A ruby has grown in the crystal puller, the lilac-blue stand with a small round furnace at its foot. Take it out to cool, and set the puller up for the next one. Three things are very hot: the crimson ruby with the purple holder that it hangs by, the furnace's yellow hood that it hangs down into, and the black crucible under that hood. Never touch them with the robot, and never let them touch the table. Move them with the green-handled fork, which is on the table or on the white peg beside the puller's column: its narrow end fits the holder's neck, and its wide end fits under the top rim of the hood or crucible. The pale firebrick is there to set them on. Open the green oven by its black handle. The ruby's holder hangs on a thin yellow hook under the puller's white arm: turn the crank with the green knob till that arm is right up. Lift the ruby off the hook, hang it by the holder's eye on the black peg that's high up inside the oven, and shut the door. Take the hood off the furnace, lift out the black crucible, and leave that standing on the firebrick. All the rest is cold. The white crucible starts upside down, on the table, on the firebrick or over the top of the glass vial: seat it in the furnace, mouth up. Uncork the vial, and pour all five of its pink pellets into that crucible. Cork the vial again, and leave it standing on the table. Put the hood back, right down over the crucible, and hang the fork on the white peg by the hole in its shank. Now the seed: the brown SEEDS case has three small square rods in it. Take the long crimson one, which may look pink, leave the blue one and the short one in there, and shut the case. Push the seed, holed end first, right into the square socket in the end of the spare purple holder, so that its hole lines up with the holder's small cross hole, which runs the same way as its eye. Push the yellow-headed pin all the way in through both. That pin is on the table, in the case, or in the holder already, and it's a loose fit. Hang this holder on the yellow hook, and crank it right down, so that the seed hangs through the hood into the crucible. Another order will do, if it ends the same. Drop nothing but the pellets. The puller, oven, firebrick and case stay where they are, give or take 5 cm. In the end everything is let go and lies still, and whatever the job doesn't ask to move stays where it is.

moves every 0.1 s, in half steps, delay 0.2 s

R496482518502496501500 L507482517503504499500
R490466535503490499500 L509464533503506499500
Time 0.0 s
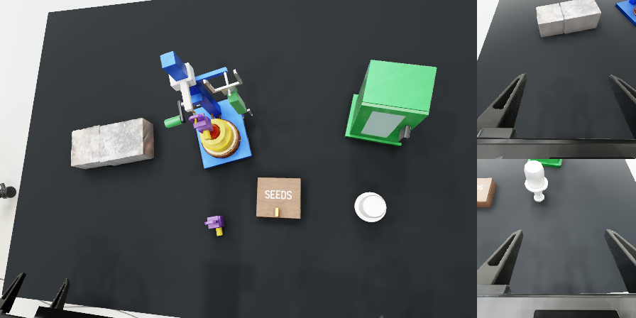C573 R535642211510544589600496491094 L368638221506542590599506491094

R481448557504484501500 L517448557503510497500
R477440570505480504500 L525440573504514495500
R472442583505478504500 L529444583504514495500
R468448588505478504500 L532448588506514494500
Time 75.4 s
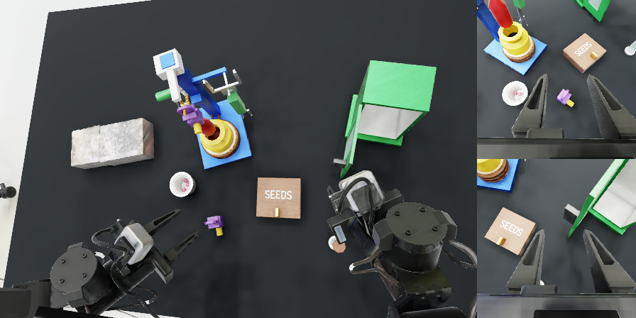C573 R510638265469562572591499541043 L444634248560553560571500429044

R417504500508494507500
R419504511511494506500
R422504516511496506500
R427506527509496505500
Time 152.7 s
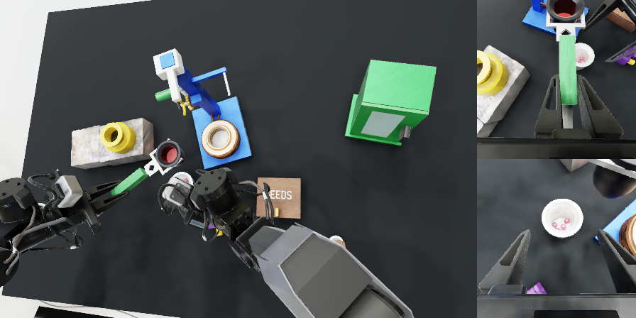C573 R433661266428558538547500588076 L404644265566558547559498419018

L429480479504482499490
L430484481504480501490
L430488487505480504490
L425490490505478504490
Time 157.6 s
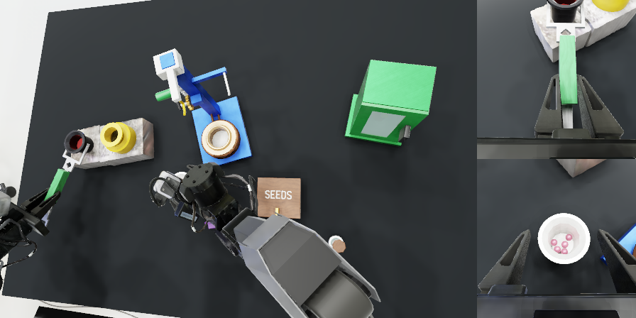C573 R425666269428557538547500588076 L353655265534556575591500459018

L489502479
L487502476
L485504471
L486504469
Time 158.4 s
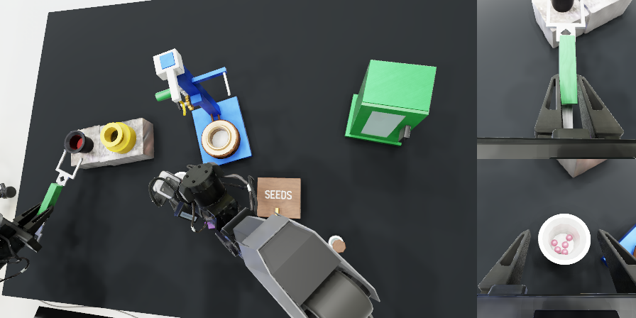C573 R425666269428557538547500588076 L349654257534556576591501459018

L492506482
L492504482
L492504487
L493504489
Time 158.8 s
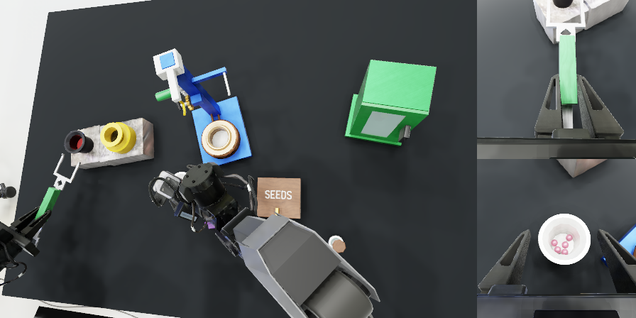C573 R425666269428557538547500588076 L348654255534556576591502458018

L496504488
L497504490
L498506495
L499504497
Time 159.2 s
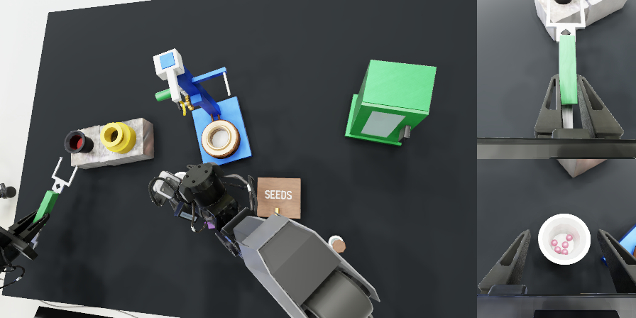C573 R425666269428557538547500588076 L347654253533556576591502459018

L499504496
L499504496
L499504497
hold
hold
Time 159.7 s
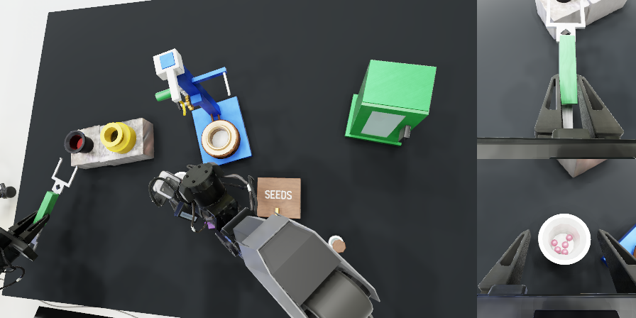C573 R425666269428557538547500588076 L347655253533556576591501459018

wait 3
R500500500499500497460
R500500500499500497460
R499498502500500500460
R499498502500500500460
R500500500500500500460
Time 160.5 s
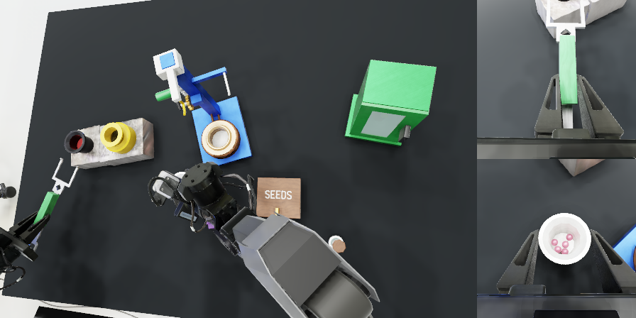C573 R425667269428558538547500588055 L347655252533556576591500459018

R500500500500500500460
R500500500
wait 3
R506482500
R511466498498504499490
R533448508500512500490
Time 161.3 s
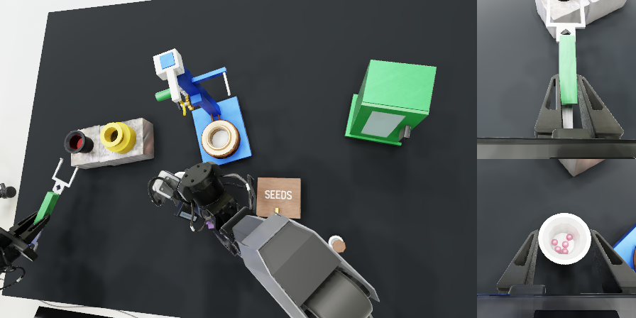C573 R425667269428559538547500589056 L347655252533556576591500459018

R553434517503520503490
R565440532503526503490
R563452542504528501490
R557464542502526501490
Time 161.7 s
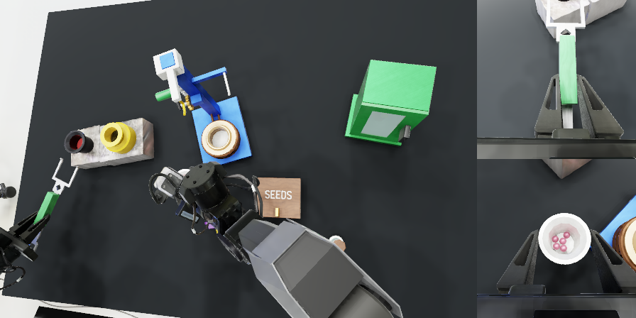C573 R432658271432559544554501584056 L347655252533556576591500459018

R548472549501526503490
R545478559502528501490
R539486557502526501490
R528490553502520501490
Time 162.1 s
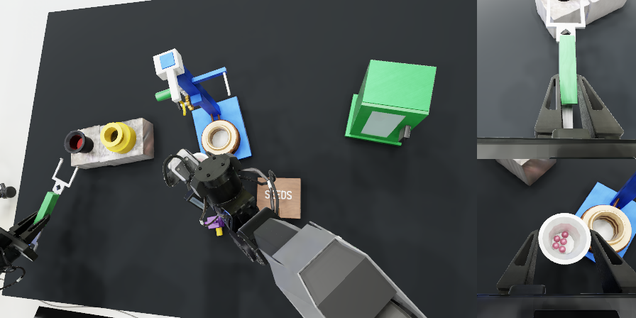C573 R442653279441559555569501573056 L347655252533556576591500459018

R520498545502516501490
R515502540500514500490
R511508527501510498490
R506506524501508498490
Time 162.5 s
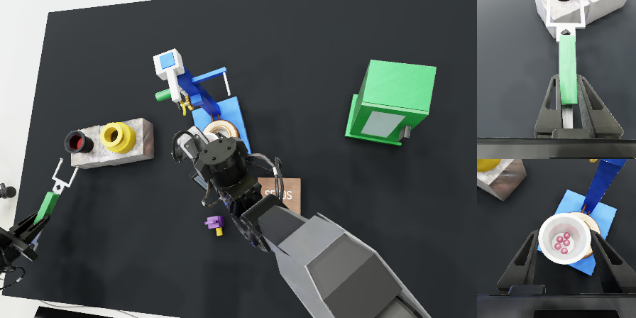C573 R447651288449558563578501563056 L347655252533556576591500459018

R504504523500508500490
R505502521500506500490
R506504519500506500490
R505504517
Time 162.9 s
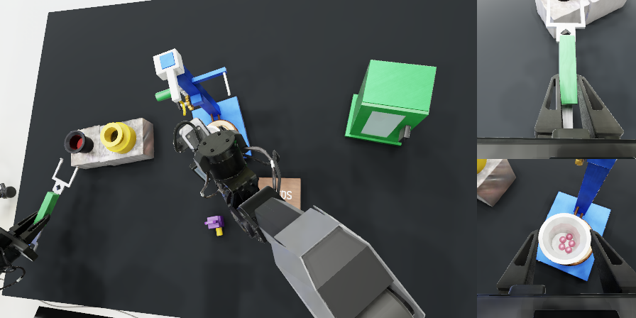C573 R447652292452558565581500559056 L347655252533556576591500459018

R505504517
R505504517500504500490
R504502512
R502502505
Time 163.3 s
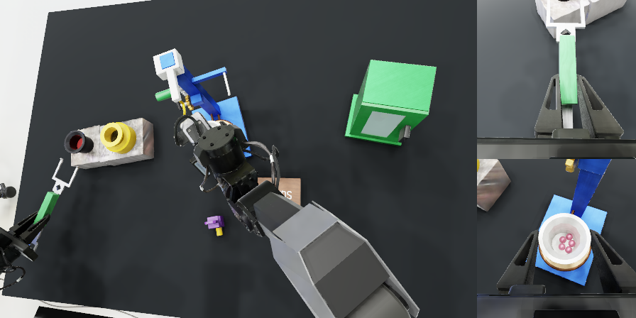C573 R447653295453558567582500557056 L347655252533556576591500459018

R503502503
R505498504
R505498504
R505498504
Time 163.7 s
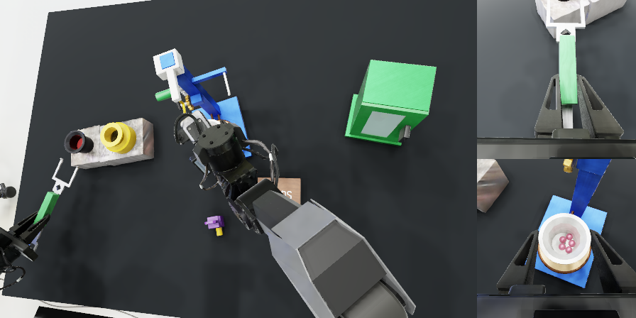C573 R447653295454559567582500557056 L347655252533556576591500459018

R503498503
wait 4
R500504500
R501510498
R501518498503500499490
R499518496
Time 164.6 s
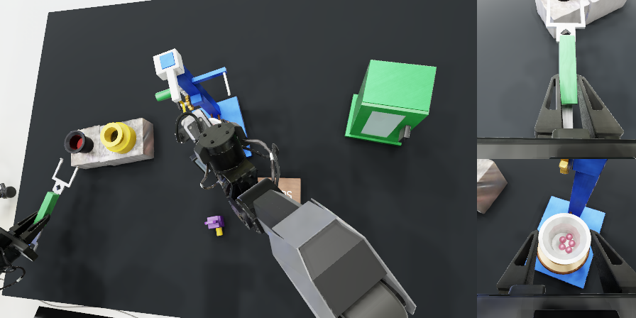C573 R448653296454558568583500556056 L347655252533556576591500459018

R499520496
R498522495
R499518496
R498518495
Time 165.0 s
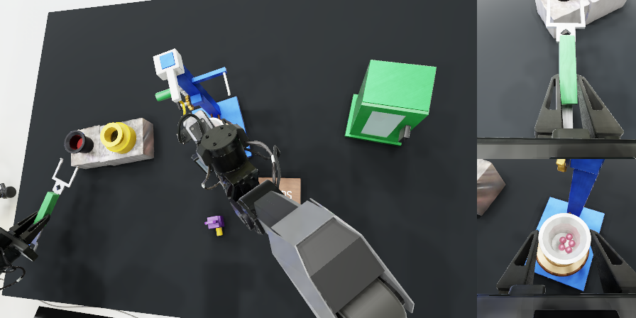C573 R448654296454557569583500555056 L347655252533556576591500459018

R499520497
R499518497
R499520496
R499522496
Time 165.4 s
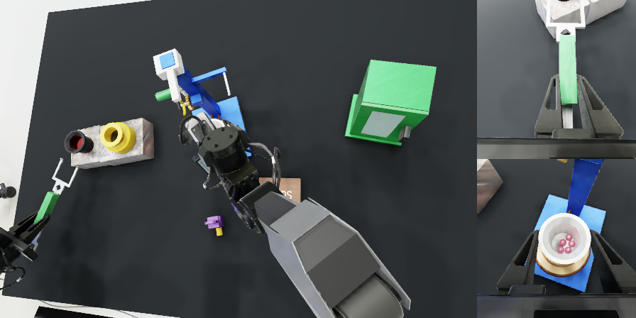C573 R448656296455557569584500555056 L347655252533556576591500459018

R499522497
R501524498
R501526498
R501518498
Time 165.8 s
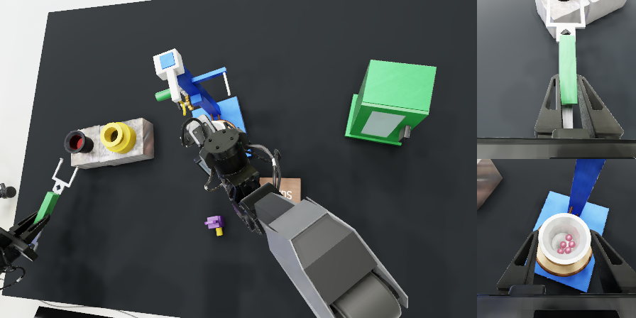C573 R448659296455557569583500555056 L347655252533556576591500459018

R499516497
R499514497
R499512497
R499508497
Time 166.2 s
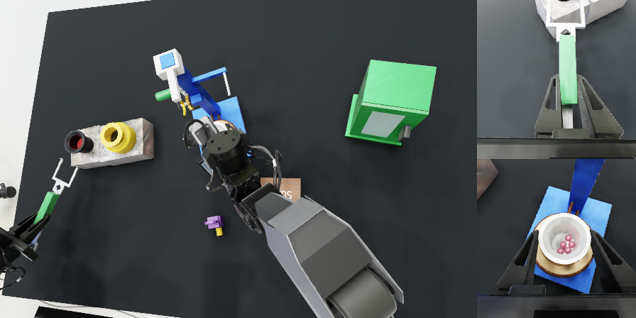C573 R448661296455557568583500555056 L347655252533556576591500459018

R499508497
R499508497
R499506497
R501504498
hold
R500502500498498499517 L523498496500508500490
R500502500498498499517 L545496493500514500490
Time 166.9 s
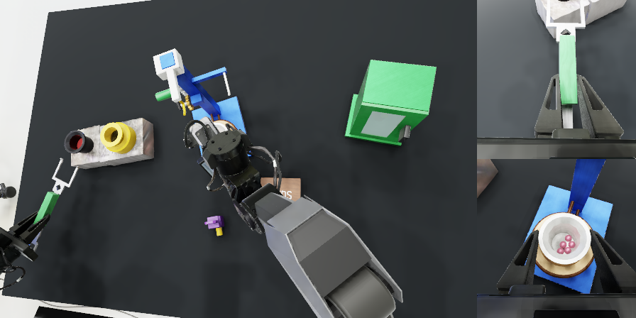C573 R448662296455557569583500555056 L347655252533556576591500459018

R501498496500500500514 L563490508500520500490
R502492494 L570484523502524501490
R506484483 L565482538504522501490
R511476474 L554482549504518501490
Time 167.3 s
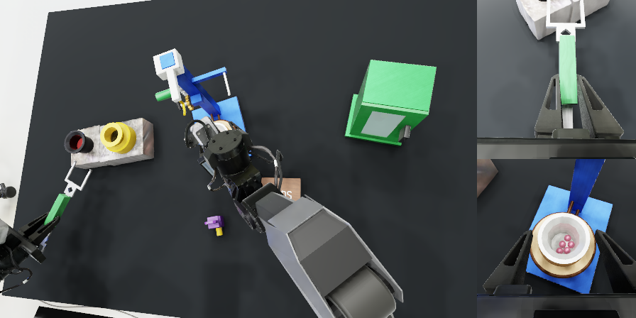C573 R448662296454557568583500556071 L355655252540558571588498452018

R513460464498500506500 L541486545503516499490
R510446455495500509500 L533488539503512499490
R499434455491500514500 L520492526502506501490
R488426457489498519500 L515494518502506501490
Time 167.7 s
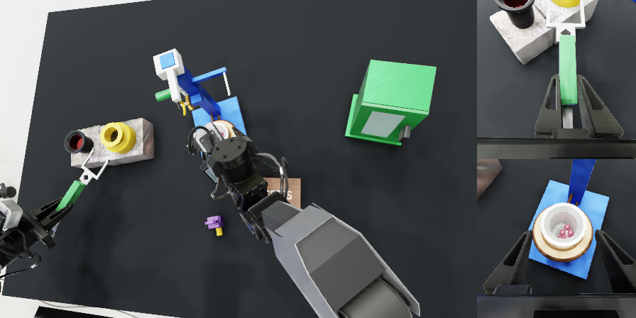C573 R451658291454557568583502555071 L364653260547557567583499444018

R487438465492496516500 L509494512
R484440467489496517500 L505494508
R482442468487498519500 L503496503
R482444472490498516500 L503496503
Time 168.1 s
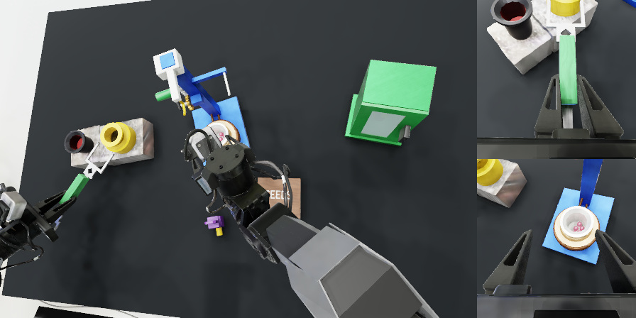C573 R449646284447557564582515555071 L366653263548557566581499442018

R487446478495498515500 L503496503
R489458479494498511500 L501496503
R490468481495498509500
R490472486495498509500
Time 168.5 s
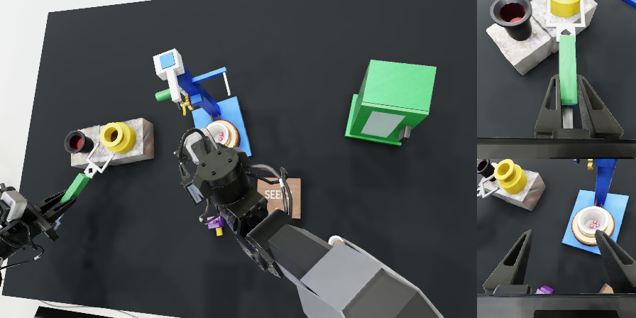C573 R447638279441555559580527554071 L366653263549557566581499441018

R495482490
R495484492
R493484489497498503500
R491482488496498505500
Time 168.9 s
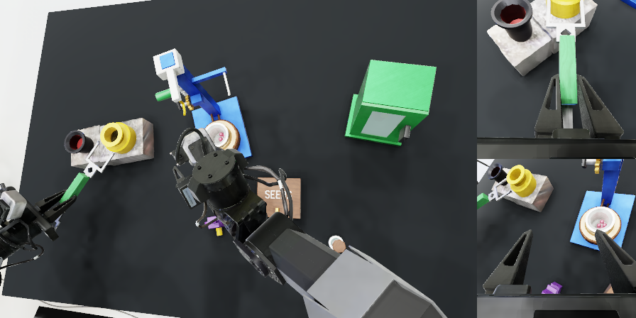C573 R446634277439554558579532553071 L366653263548557566581499441018

R495480490498500506500
R495482490498500506500
R495486490
R496492492
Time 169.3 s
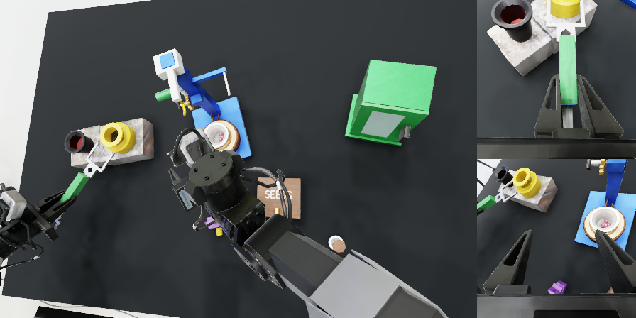C573 R445632276438554557578535552071 L366652263548557566581499441018

R496496494
R498496495
R498498495
R499496497
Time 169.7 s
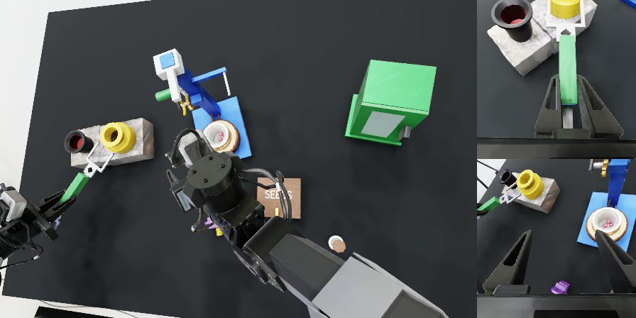C573 R445631275437553556577536553071 L366652263548557566581499441018

hold
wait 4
L506498506
L512496515502502501490
L520496522
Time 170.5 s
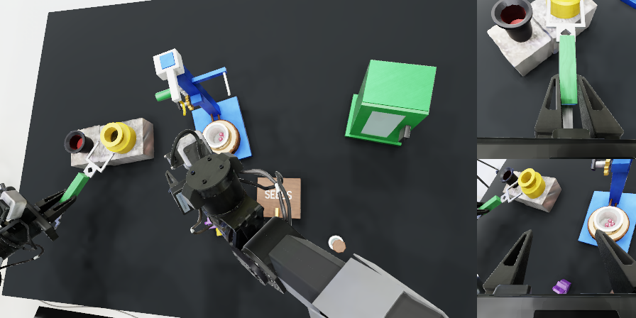C573 R444630275437553556577536553071 L366652263548557566581499441018

L522498527
L524500528
L524500528
L521504525
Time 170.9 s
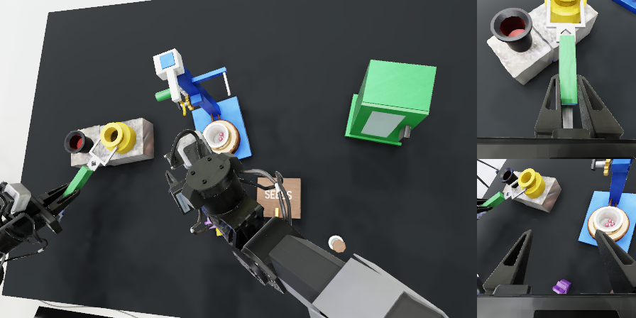C573 R444630275437553556577536553071 L369652268548557567581500441018

L520504522499500497490
L517506519
L515504518
L512502513
